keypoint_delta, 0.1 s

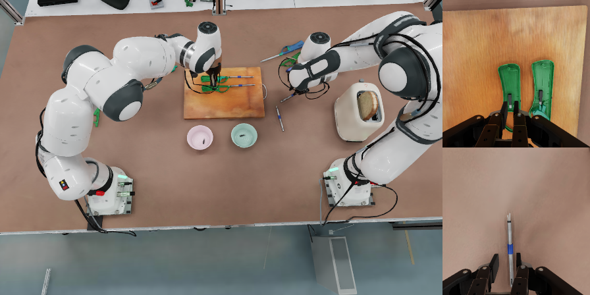R 345 1053 661, 0 100 0, 50 -1 -86, 30. L -45 1034 692, 2 100 1, 1 -1 100, 13. Camera 1098, -1 94 33, 100 1 0

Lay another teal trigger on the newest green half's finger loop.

R500500500498500504502500496 L461447518511501518479501480
